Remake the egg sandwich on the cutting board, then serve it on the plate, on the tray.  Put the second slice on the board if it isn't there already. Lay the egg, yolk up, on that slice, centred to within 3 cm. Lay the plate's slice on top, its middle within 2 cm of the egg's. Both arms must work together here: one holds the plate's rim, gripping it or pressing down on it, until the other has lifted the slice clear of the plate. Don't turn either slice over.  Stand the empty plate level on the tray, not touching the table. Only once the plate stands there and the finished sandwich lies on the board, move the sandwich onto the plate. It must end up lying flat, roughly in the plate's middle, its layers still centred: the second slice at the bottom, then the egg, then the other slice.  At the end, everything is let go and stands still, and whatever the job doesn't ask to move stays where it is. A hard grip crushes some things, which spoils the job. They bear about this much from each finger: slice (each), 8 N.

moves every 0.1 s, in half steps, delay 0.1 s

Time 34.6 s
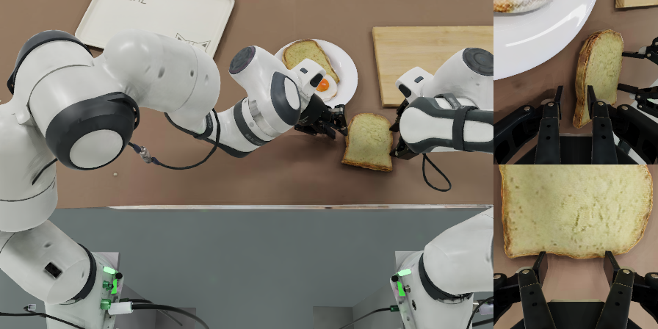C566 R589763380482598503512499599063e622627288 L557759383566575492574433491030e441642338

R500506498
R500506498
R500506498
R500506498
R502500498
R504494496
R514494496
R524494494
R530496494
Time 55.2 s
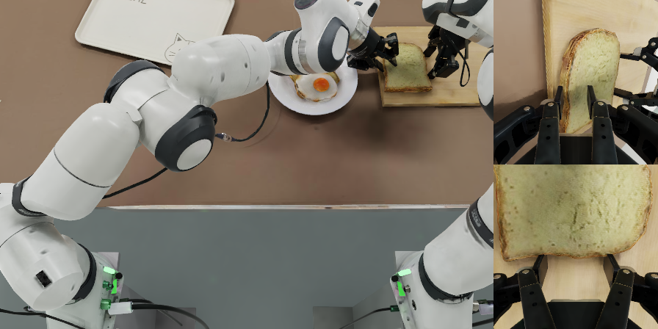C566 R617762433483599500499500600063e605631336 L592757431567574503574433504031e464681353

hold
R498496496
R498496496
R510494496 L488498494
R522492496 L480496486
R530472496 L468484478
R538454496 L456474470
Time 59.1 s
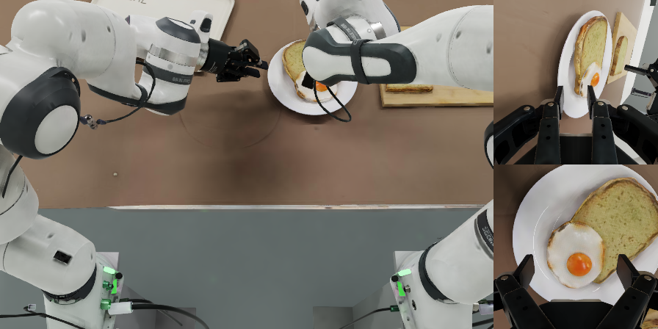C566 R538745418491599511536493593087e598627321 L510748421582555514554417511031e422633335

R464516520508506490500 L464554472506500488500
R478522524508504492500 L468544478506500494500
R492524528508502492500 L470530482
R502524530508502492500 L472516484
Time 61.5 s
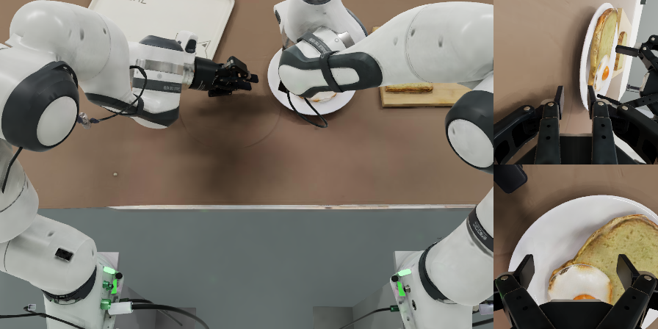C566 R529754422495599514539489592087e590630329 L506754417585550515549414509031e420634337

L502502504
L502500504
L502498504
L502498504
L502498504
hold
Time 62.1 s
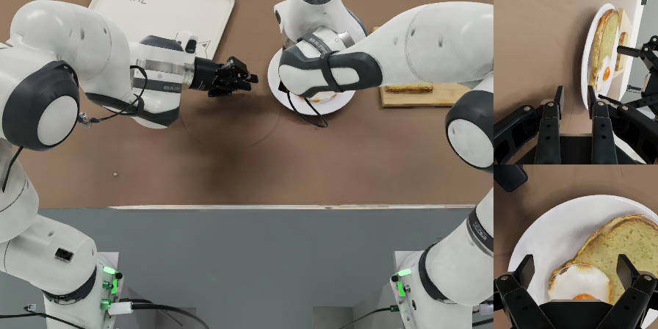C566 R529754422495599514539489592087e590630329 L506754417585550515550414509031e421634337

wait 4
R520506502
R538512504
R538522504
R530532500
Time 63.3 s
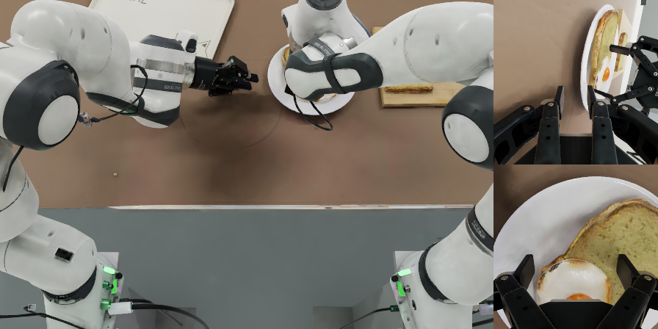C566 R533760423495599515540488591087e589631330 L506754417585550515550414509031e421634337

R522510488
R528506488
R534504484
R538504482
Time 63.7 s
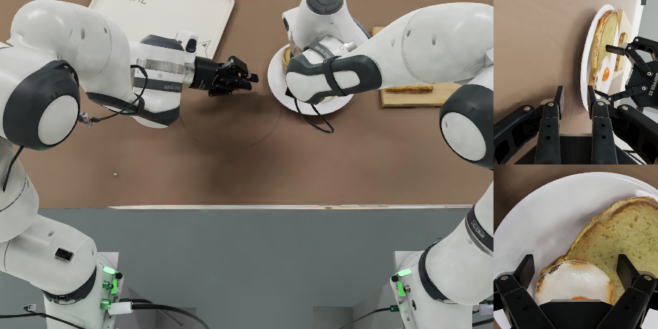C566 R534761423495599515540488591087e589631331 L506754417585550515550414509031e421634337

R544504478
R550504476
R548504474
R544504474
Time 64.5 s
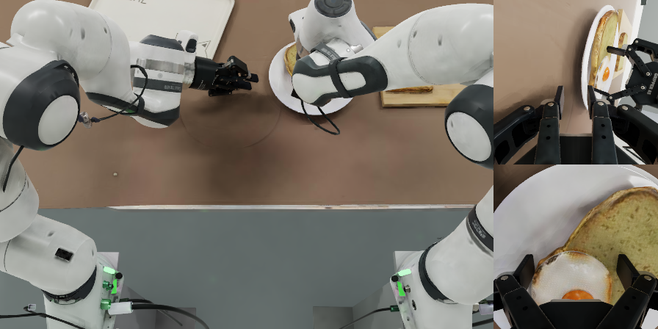C566 R537761422495599516539487591087e591630330 L506754417585550515550414509031e421634337

R520502480498500498463
R514500484498500500463
R508500488498500500465
R504504490498500498468
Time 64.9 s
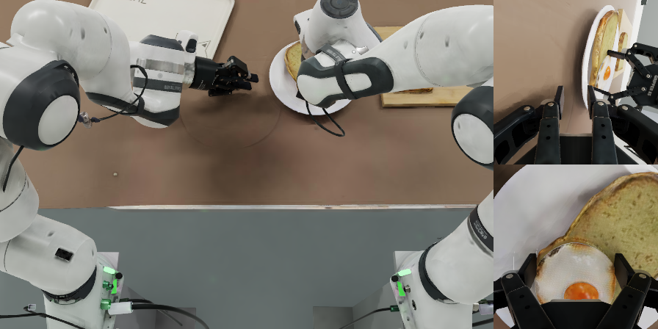C566 R540761421495599516539488591082e592630328 L506754417585550515550414509031e421634337

R502504492498500498468
R502504494498500498468
R500504494
R500504494
R500504494
R500504494
R500486494
R500470494
R500454494
R498438498
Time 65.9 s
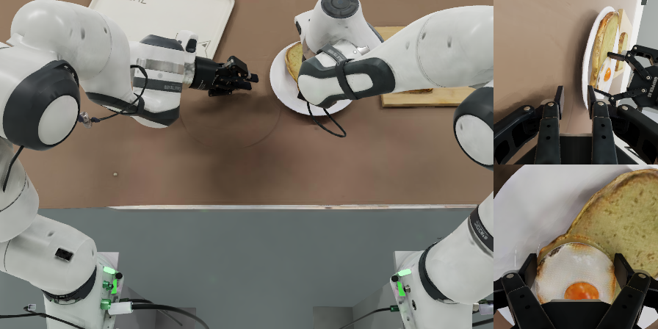C566 R541760419496599514539489591081e593629327 L506754417585550515550414509031e421634337

R494424504
R492416510
R490432512
R488450514
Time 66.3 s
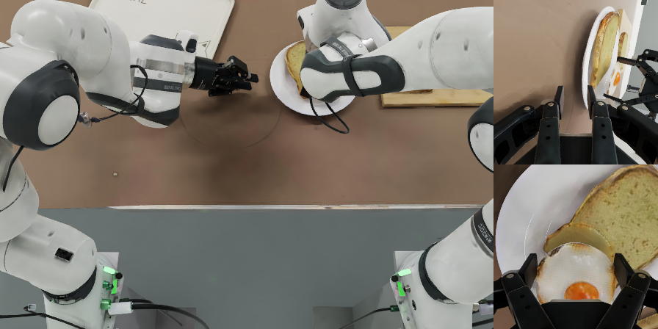C566 R542753418496599513539490591081e596628324 L506754417585550515550414509031e421634337

R488466516
R488476518
R488478518
R486480516
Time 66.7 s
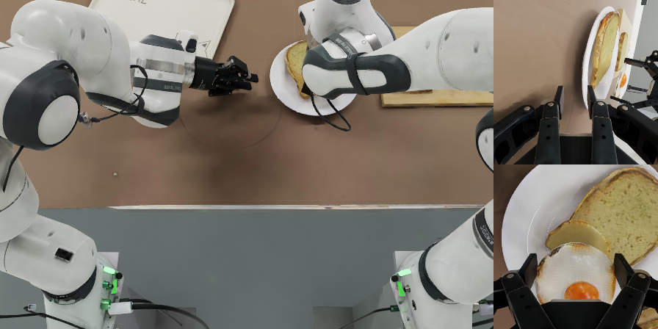C566 R541751418496599513539489591081e597627322 L506754417585550515550414509031e421634337

R488482512
R492490508
R498496504
hold
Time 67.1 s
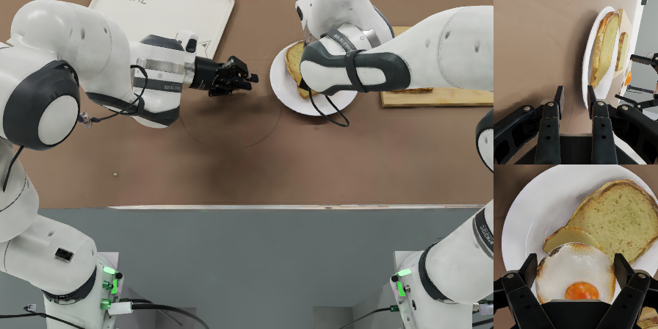C566 R540748420495599515538488592081e597627322 L506754417585550515550414509031e421634337

hold
hold
hold
hold
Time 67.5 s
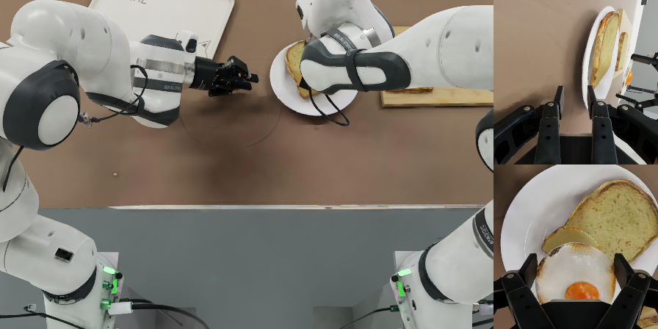C566 R540748420496599515539488591081e597627322 L506754417585550515550414509031e421634337

hold
hold
R528504508498514502490 L512506502
R556504518496528502490 L524510502
R556504518496528502490 L524512502
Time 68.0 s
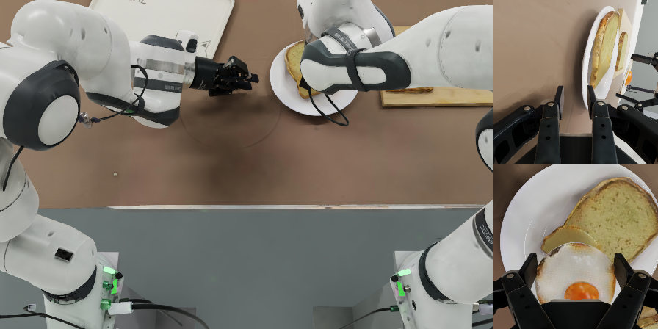C566 R542748421496599514544489589081e597627322 L507754417585551515550414508031e421634337

R570504522494532502490 L532518506
R576502522494538502490 L538524510
R558500516496532504490 L532522512
R562500518496534504490 L536524514
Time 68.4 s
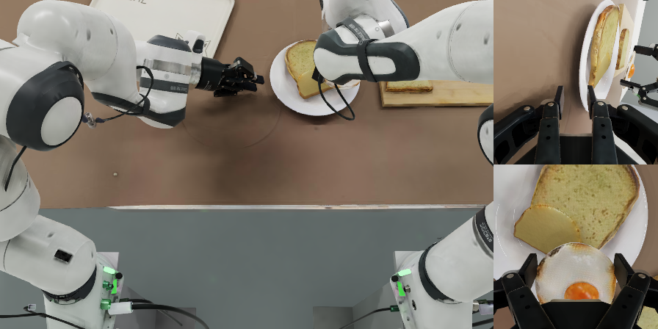C566 R554749425499599512559491580081e599627323 L510755416585551514551414507031e422635338

R568498520494538504490 L538524514
R554498514494532504490 L532520514
R562498520494534504490 L534518514
R566496524494538506490 L534514514
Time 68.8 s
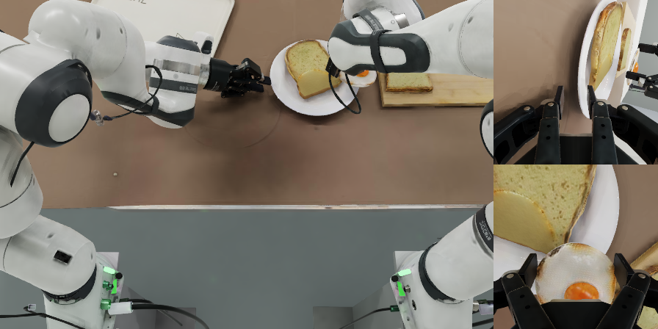C566 R564750427501599510572492569081e601627324 L515757417585552513551414508031e424636340

R550496520494532506490 L528512514
R556498524494536506490 L530512514
R560500526494540506490 L532512514
R544502522494532508490 L526512514
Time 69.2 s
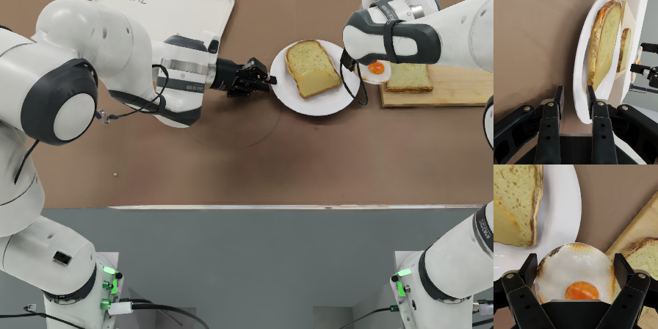C566 R576749430503600508585493553081e602627324 L519757418585551514551414508031e426638342

R552504528494536508490 L530512514
R558506532492540508490 L532512514
R542508530494534508490 L528512512
R550510534494536508490 L520512510
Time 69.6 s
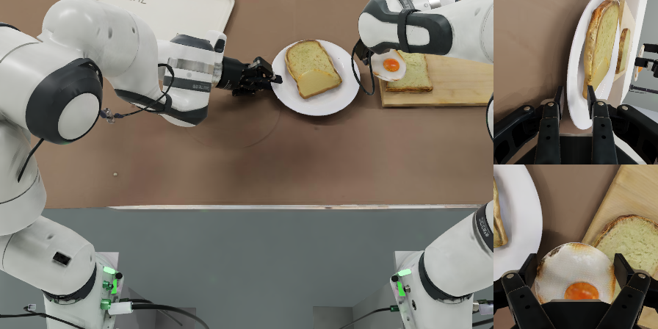C566 R586748433503600506592495539081e603627325 L522757418585551514551414507031e427639343

R554512536492540508490 L512512510498496496500
R542512532494534508490 L508510510498496496500
R546518536494534508490 L506510510498496494500
R544524534494534508490 L506508508500496492500
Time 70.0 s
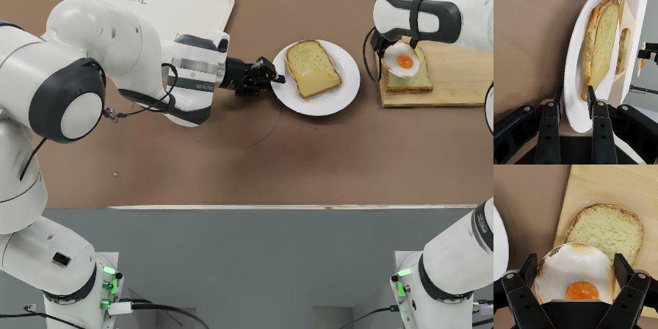C566 R595749435503600503597496523081e604628328 L522758419585551514551414508031e428639344

R538526532494532508490 L506508508500496492500
R524536528496524508490 L504506504502500492500
R508542524496516506490 L502502504504502492500
R498544520498510506490 L500498504504502494500
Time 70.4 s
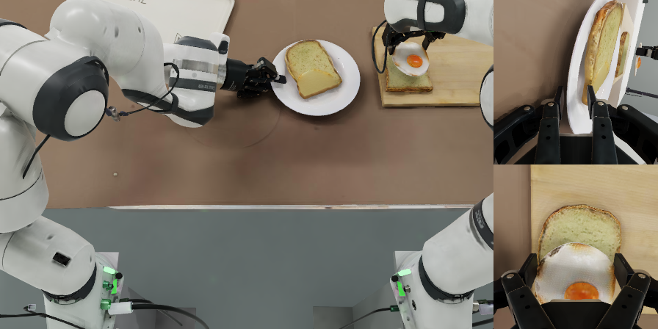C566 R602752437503600500599497510081e604629332 L523759419586549515548413510031e428640345

R492538520500506506490 L498496502504500496500
R490534522502504506490 L498496500502500496470
R490528522502504506490 L500496496502500496470
R490526522502504508490 L500498494500500496470
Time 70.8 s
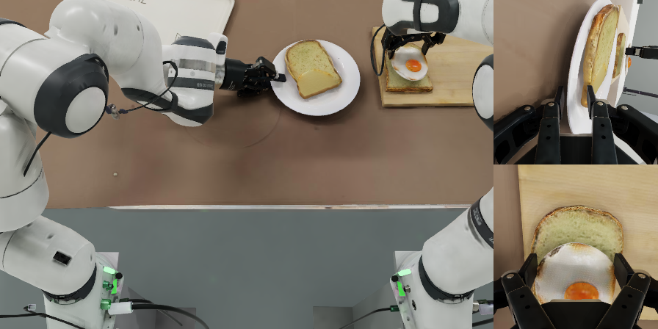C566 R602757437503600499600497509081e603631335 L523759420587546516546411508015e428641346

R490528520504504508490 L498500494500500498485
R490528520504502508490 L496504492500500498491
R490528520504502506490 L496504492500500500491
R490524516502500506490 L496504492500500500491
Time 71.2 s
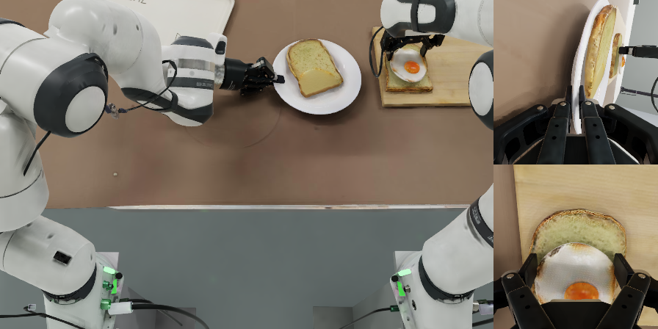C566 R602759438503600499600497508081e602631336 L524758420588545516544411508009e428641346

R490518516502500506490 L496504494
R490514516502500508490 L496504494
R488510518504500508490 L496504494
R488510518504500508490 L496504494
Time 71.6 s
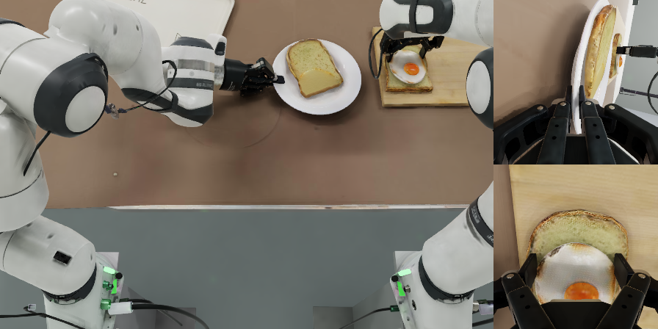C566 R602760438503600498600497508081e602632337 L524758420588545516544410508009e428641346

R490510518504500508490 L496504494
R492510514502500506490 L496504494
R496508510 L498504496
R498504508 L498502496
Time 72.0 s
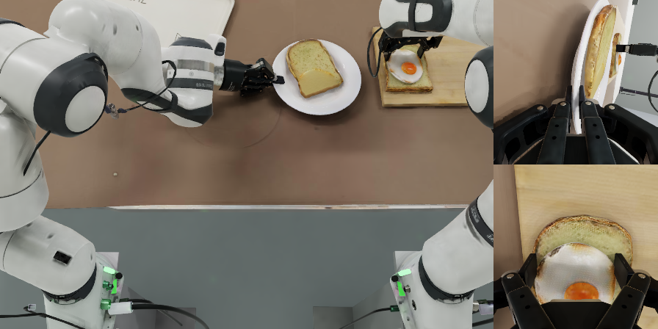C566 R601761439500600500600500507081e601632338 L523758420588544516544410508009e428641346

R500502506 L498502496
L498502496
L498502496
L498502496
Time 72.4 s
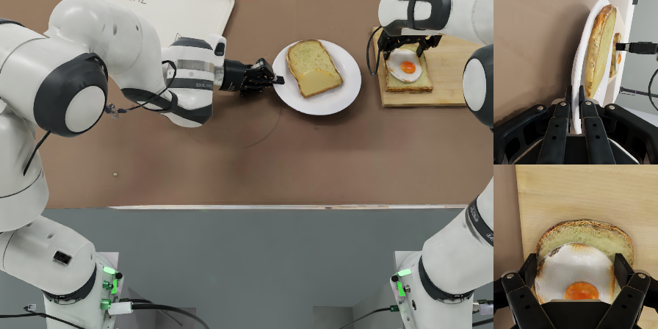C566 R601761440500600500600500507081e601632339 L523758420588544516544410508009e428641346

L498502496
L498502496
L498502496
L498502498
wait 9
R498492506500500500514
R498482516500500500506
R498452516500500500506
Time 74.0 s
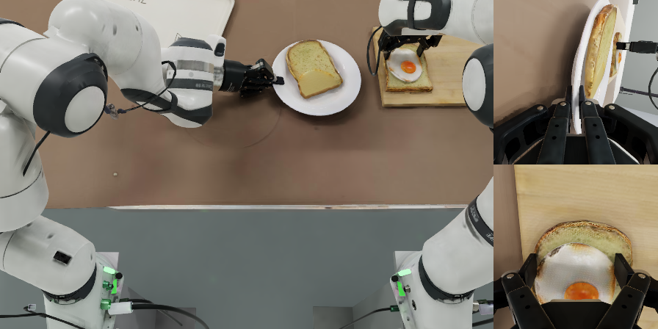C566 R601761440500600500600500507086e601632339 L523758420588545516544410508009e428641346

R498422514
R480406500496508502500
R462394484494518506500
R436412466490532510460
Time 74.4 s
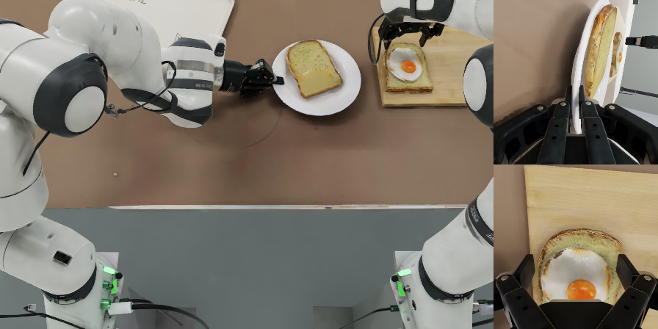C566 R600752444499600499600501505087e601632338 L523759420588545516544410508009e428641346

R416436456490542512460
R432460460492534510460
R426474460490536510477
R422480456488540514494
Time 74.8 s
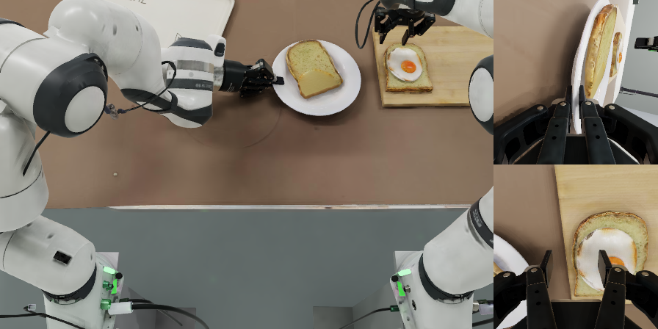C566 R589746440494600496599506489045e601630334 L523759420588545516544410508009e428641346

R438480462490534512500
R432476460490536512500
R422474456488542512500
R436474460490534510500
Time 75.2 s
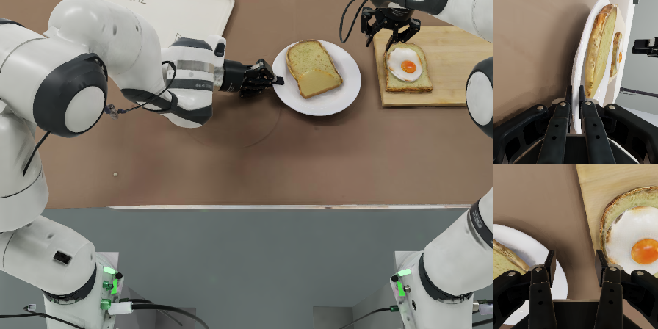C566 R579747437487599493595511471045e600630334 L523759420588545516544411508009e428641346

R430472456490536512500
R422472454490540514500
R440472456490534512500
R434472450490536512500
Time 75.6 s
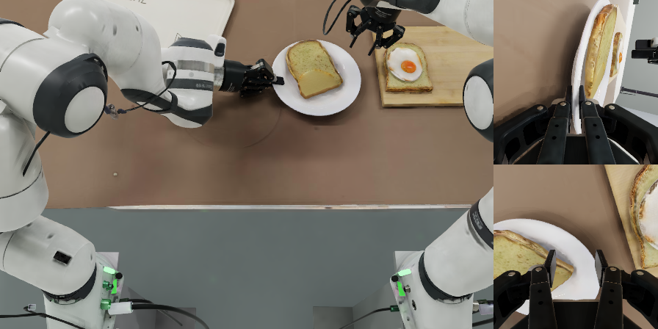C566 R569746435480598491588514456045e599630334 L523758420588545516544411508009e428641346

R426474446488542514500
R440474450490534510500
R434474448490536512500
R426474448490542514500
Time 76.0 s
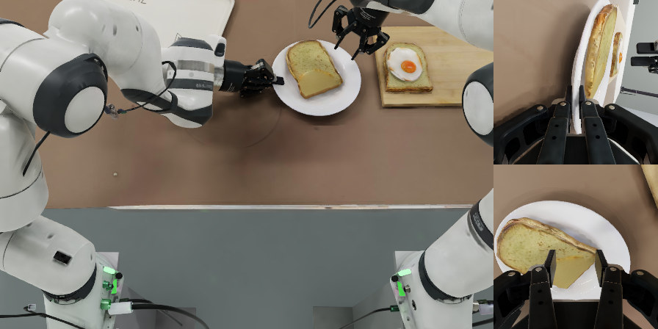C566 R559745432473596490579516441045e598630332 L523759420588545516544411508010e428641346

R442476454494534510500
R436478452492536510500
R428476448490542512500
R444478454492534510500
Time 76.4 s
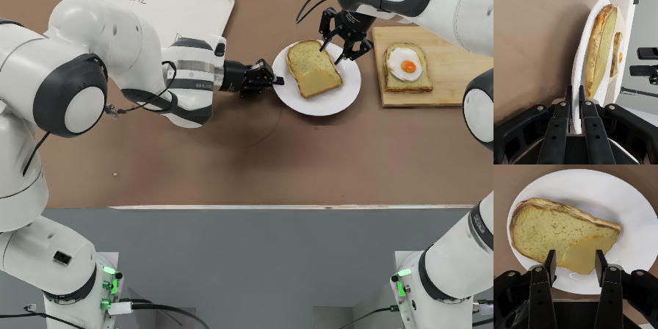C566 R549744428466594491567517427045e598629331 L523759420588545516544411508010e428641346

R438476452492536512500
R430476450492542514500
R446476454494534510500
R444486454492532508500
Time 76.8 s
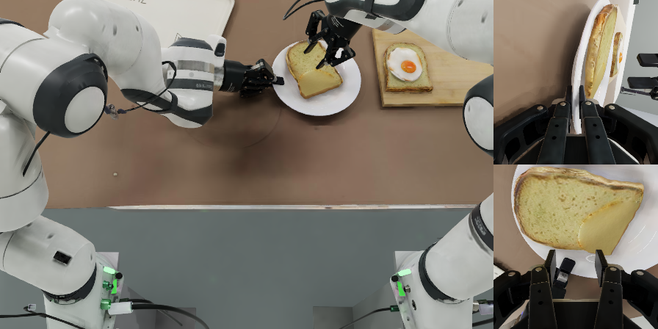C566 R538744425460591493553517417045e597629329 L523759420588545516544411508010e428641346

R444492458492530508500
R444498462492530510500
R460496468496524506500
R472506476496516504500
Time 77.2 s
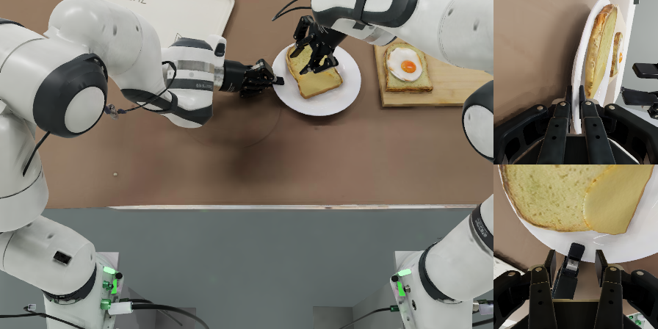C566 R530745422455589496541516410045e596629328 L523759420588545516544411508010e428641346

R480510482498510502500
R484514488498508502500
R484516490498506500500
R484516492
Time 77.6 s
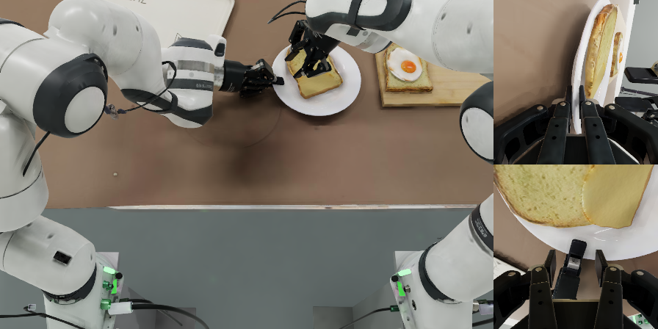C566 R528747422455589496539516409045e595629329 L523759420588545516544411508010e428641346

R482514492
R482512494
R480510496
R482506498
